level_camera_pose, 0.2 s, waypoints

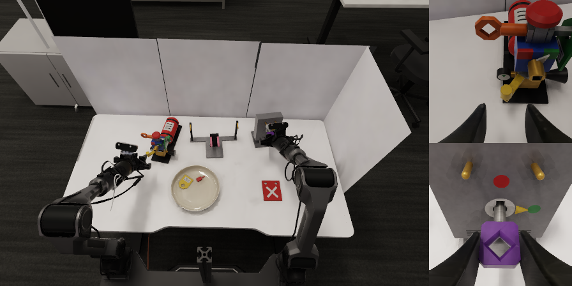R 266 924 657, -10 63 77, 99 -1 13, 32. L -293 890 525, 16 64 76, 98 0 -21, 31. Camera 1028, 1 83 55, 100 -1 0
R567731414490563577599499513032 L427723381516564576598500479031

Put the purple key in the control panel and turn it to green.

R566732413481563575598514513021 L427723381516564576598500479032
